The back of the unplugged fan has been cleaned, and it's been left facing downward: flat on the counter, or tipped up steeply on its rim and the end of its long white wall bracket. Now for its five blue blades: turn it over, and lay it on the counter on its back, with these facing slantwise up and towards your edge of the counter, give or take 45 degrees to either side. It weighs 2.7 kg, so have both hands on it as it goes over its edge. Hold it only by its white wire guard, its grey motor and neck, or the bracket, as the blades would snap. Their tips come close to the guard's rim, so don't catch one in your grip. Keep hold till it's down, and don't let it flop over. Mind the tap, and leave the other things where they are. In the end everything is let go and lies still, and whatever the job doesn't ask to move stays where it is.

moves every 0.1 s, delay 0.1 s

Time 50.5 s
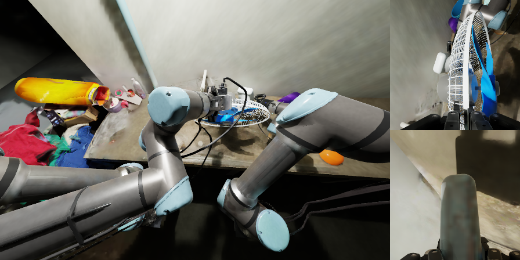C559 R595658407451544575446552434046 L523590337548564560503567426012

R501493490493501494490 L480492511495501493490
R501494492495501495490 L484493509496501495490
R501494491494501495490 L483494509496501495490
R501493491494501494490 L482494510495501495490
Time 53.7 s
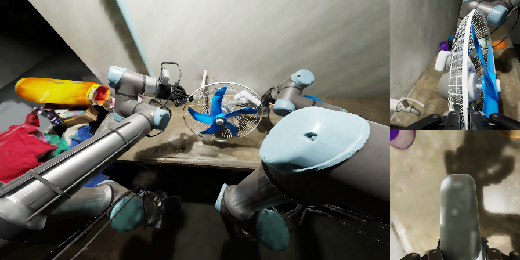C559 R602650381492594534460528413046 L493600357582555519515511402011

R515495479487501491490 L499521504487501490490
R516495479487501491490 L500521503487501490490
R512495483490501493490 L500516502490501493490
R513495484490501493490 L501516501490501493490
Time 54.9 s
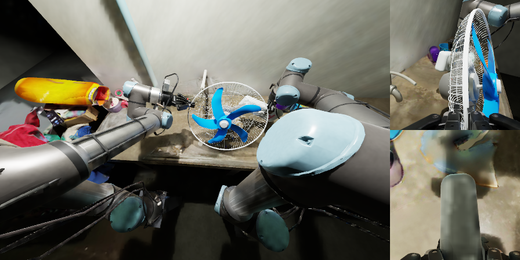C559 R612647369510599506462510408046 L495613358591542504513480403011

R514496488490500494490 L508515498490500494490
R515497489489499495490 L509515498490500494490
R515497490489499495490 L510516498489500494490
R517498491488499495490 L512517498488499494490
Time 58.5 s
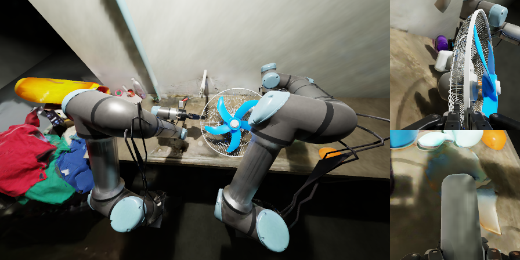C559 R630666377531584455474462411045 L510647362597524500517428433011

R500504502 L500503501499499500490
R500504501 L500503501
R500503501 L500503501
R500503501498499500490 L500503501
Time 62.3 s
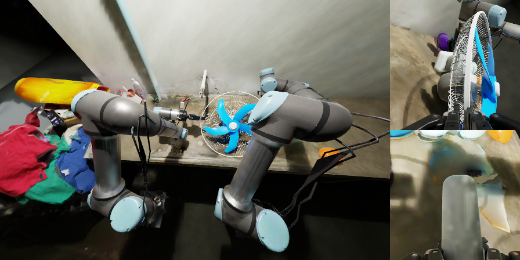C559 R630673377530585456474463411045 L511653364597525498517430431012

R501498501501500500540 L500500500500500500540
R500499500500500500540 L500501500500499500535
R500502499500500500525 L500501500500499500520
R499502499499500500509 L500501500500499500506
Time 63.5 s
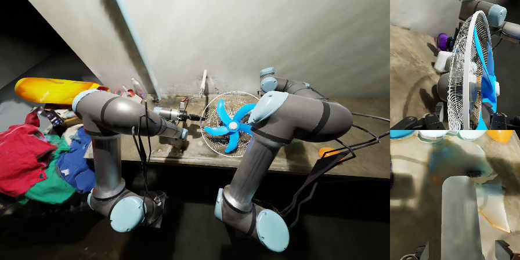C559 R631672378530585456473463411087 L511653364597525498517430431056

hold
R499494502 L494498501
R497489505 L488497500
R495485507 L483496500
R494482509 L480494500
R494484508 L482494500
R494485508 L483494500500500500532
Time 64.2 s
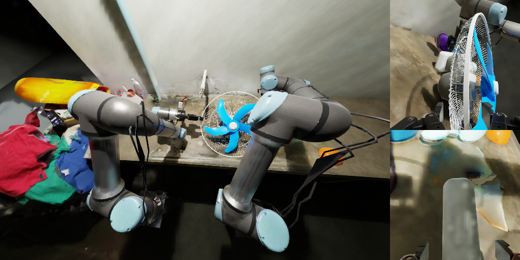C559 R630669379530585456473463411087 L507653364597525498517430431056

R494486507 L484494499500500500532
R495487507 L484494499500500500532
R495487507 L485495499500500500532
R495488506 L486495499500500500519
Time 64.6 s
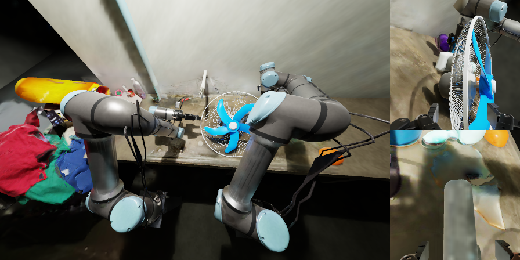C559 R628666381530585456473463411087 L503651364597525498517430431077

R495489506 L487496500
R496490505 L488496500
R496491504 L489496500
R497492504 L490496499
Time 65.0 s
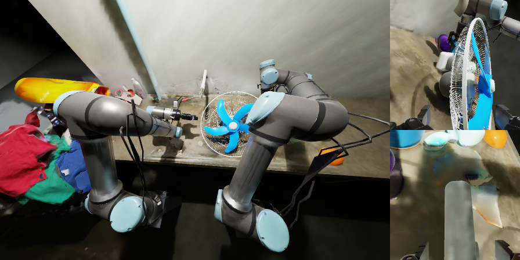C559 R627663383530585456473463411087 L500651365597525498517429431088

R497492504 L491496499
R497493503 L492497499
R497494503 L493497499
R497495503 L494497499
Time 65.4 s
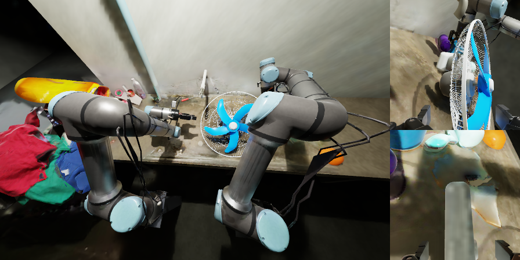C559 R627661383530585456473463411087 L498650365597525498517429431088

R498495502 L495497500
R498496502 L495497500
R498496502 L495497500
R498496502 L496498499
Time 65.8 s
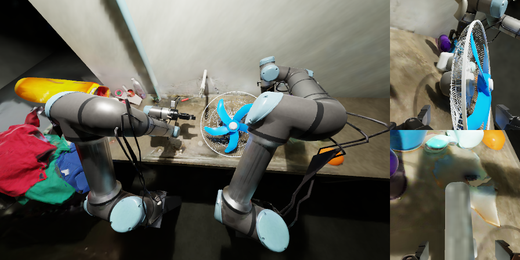C559 R626660384530585456473463411087 L496650365597525498517429431088

R498497502 L496498499
R498497502 L496498499
R498497502 L496498499
R498497502 L496498500
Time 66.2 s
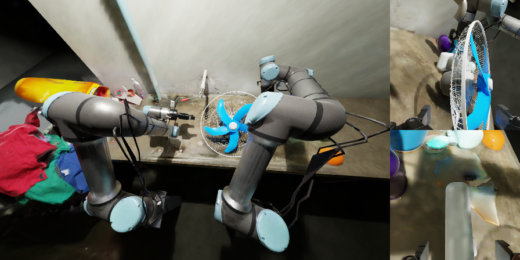C559 R626659385530585456473463411087 L495650365597525498517429431088

R498497502 L496497500
R498497502 L496497500
R499496501 L496497499
R499497501 L496498499
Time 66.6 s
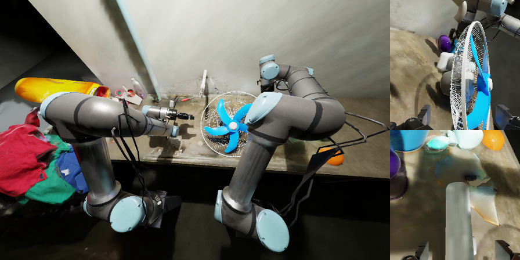C559 R626658385530585456473463411087 L495649365597525498517429431088

R499498501 L497498499
L498499499
hold
hold
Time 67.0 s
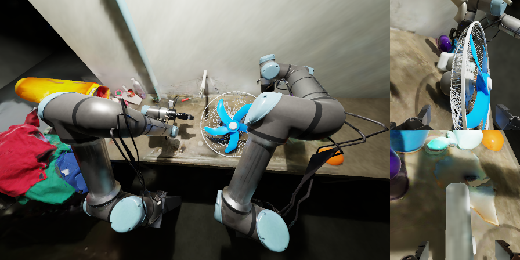C559 R626657385530585456473463411087 L494649365597525498517429431088

hold
hold
hold
hold
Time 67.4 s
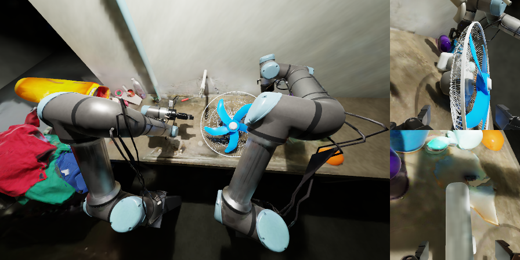C559 R625657385530585456473463411087 L494649364597525498517430431088

hold
hold
hold
hold
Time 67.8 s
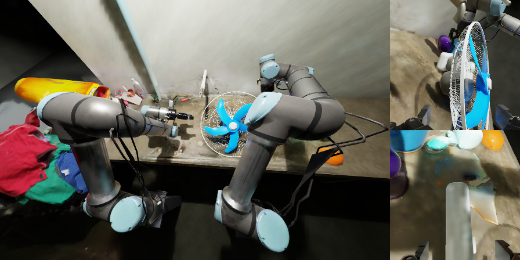C559 R625657385530585456473463411087 L494649364597525498517430431088

hold
hold
hold
hold
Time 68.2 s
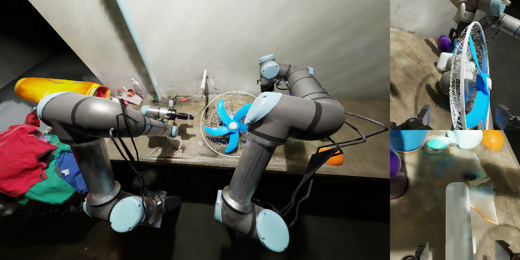C559 R625657385530585456473463411087 L494649364597525498517430431088

done
